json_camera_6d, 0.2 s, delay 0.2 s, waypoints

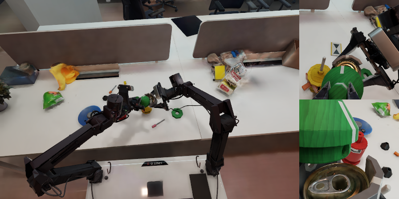R 6 10 886, -90 35 25, -24 -89 37, 68. L -58 -3 779, 52 -39 75, 85 14 -52, 18. Camera 913, -2 -57 -82
{"right": {"position": [0.006, 0.010, 0.886], "rotation": [-0.356, -0.275, -0.893, -0.245, -0.895, 0.373], "gripper": 0.068}, "left": {"position": [-0.058, -0.003, 0.779], "rotation": [-0.099, -0.909, -0.406, 0.846, 0.138, -0.515], "gripper": 0.018}}

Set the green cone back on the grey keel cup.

{"right": {"position": [0.007, 0.010, 0.891], "rotation": [-0.370, -0.275, -0.887, -0.235, -0.896, 0.376], "gripper": 0.026}, "left": {"position": [-0.049, -0.023, 0.776], "rotation": [-0.184, -0.875, -0.448, 0.820, 0.114, -0.560], "gripper": 0.000}}
